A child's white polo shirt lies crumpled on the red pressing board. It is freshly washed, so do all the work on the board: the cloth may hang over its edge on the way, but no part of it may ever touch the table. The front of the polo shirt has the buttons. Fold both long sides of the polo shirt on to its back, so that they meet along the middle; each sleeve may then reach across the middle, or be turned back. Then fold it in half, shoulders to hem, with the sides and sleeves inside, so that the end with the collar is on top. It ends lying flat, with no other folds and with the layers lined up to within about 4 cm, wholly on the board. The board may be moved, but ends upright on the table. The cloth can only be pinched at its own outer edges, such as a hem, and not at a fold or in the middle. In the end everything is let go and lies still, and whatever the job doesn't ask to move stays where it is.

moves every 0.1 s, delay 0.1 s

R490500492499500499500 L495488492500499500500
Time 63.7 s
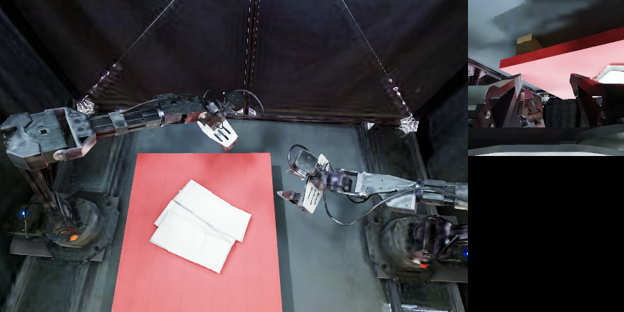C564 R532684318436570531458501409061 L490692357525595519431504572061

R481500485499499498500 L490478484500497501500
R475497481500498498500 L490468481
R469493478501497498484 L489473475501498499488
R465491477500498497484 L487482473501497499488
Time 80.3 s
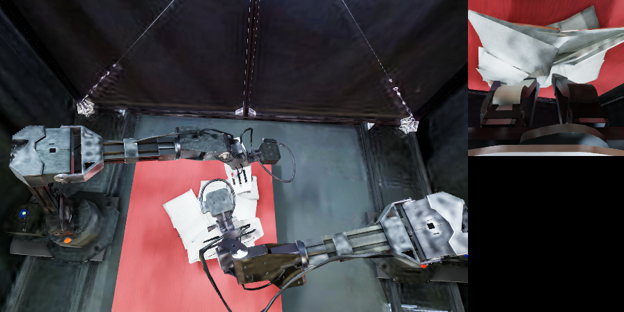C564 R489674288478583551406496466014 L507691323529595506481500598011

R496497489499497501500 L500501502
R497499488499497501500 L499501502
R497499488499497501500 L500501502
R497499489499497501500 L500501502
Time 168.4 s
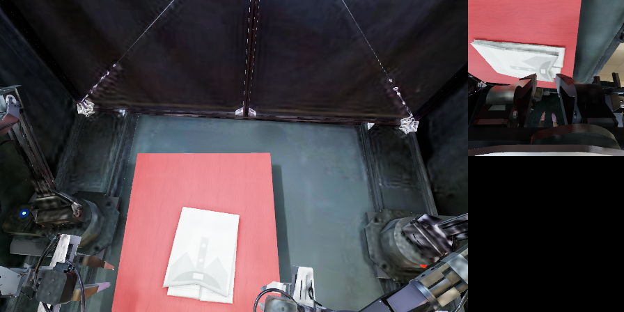C564 R513668247436574521485515402023 L432667256568573502512486598024

R502500495 L498505501
R502500496 L498505501
R502500495 L498505501
R502501496 L498504501
R501500498 L500502501
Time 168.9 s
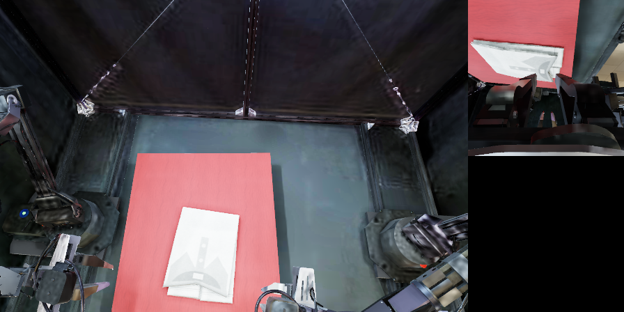C564 R513668246435574520486515402023 L431668256568573502512486598024

hold
hold
hold
hold
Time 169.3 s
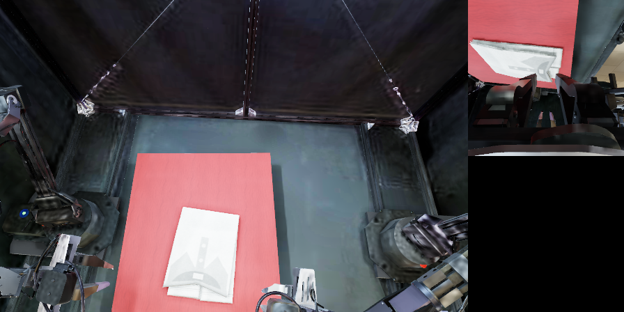C564 R513668246435574520487515402023 L431668256568574503512485598024

hold
hold
hold
hold
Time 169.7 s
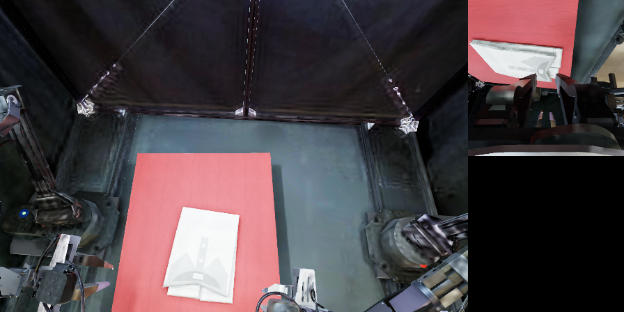C564 R513668246435574520487515402023 L431668256568574503512485598024

hold
hold
hold
hold
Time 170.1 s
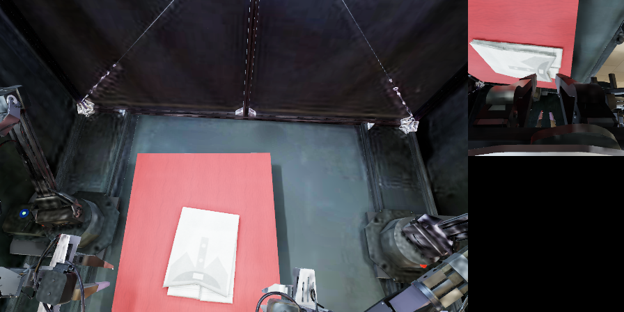C564 R513668246435574520487515402023 L431668256568574503512485598024

hold
hold
hold
hold
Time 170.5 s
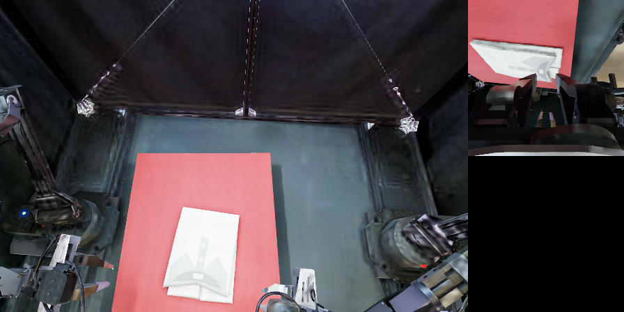C564 R513668246435574520487515402023 L431668256568574503512485598024

done
